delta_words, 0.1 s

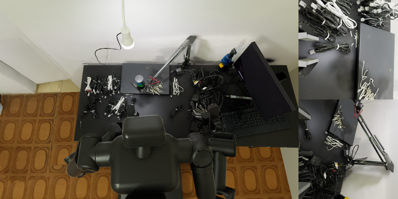R 291 1132 300, -23 58 78, 95 -1 30, 107. L -130 1326 303, -2 79 61, 100 0 2, 38. Camera 1389, -1 96 29, 100 1 0

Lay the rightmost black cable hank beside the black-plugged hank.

L left 5 up 1 ccw 1 open 1
